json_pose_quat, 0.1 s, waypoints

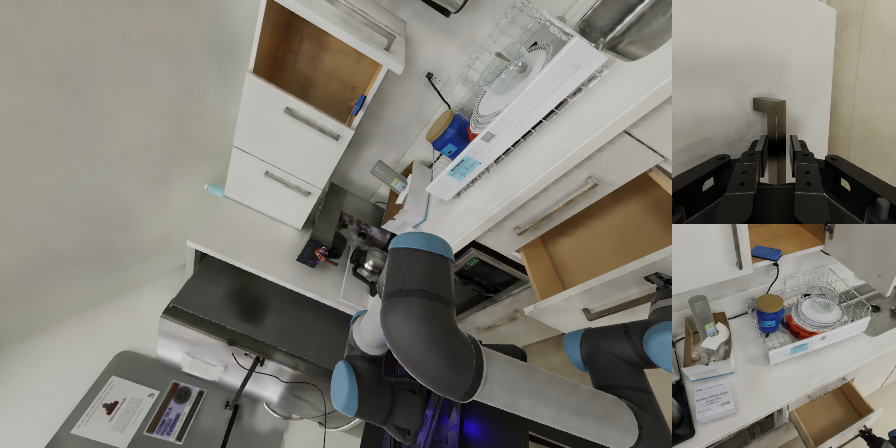R 393 -471 -272, 68 20 -71, -68 -19 -71, 20. Camera -5 -777 551, 49 86 -16, 30 -34 -89
{"arm": {"position": [0.393, -0.471, -0.272], "rotation": [0.306, -0.737, 0.559, -0.227], "gripper": 0.020}}

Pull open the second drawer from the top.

{"arm": {"position": [0.386, -0.476, -0.270], "rotation": [0.309, -0.735, 0.558, -0.232]}}
